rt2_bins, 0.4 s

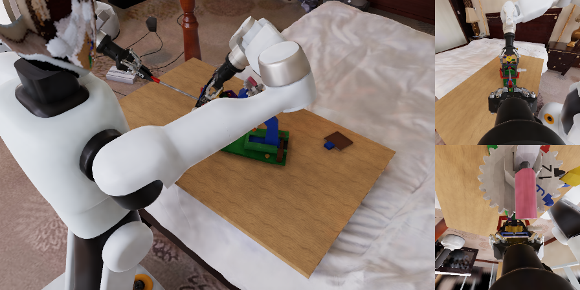R 467 90 284, -30 51 -80, -86 -51 0, 88. L 379 238 333, 43 -67 -60, -85 -53 -1, 14. Camera -198 -616 1003, 52 49 -70, 69 -72 0

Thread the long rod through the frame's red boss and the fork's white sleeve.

0 128 128 128 127 128 129 137 133 121 124 128 130 129 255
